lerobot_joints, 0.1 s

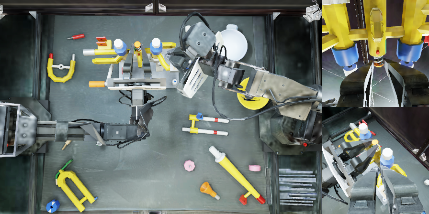R joints -18 -13 18 -22 30 32, 169 -36 309, 41 73 -54, 84 -53 -7, 0. L joints -2 24 9 90 94 58, 202 45 262, 100 2 3, -2 100 0, 15. Camera 1 -5 857, 8 -2 -100, 0 -100 2
{"right_j1.pos": -17.7, "right_j2.pos": -13.5, "right_j3.pos": 18.5, "right_j4.pos": -21.9, "right_j5.pos": 29.8, "right_j6.pos": 31.8, "right_grip.pos": 0, "left_j1.pos": -2.0, "left_j2.pos": 23.6, "left_j3.pos": 8.8, "left_j4.pos": 89.6, "left_j5.pos": 93.5, "left_j6.pos": 57.7, "left_grip.pos": 24}

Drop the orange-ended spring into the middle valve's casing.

{"right_j1.pos": -17.7, "right_j2.pos": -13.5, "right_j3.pos": 18.5, "right_j4.pos": -21.9, "right_j5.pos": 29.8, "right_j6.pos": 31.8, "right_grip.pos": 0, "left_j1.pos": -1.9, "left_j2.pos": 24.4, "left_j3.pos": 8.7, "left_j4.pos": 90.0, "left_j5.pos": 93.7, "left_j6.pos": 57.5, "left_grip.pos": 46}
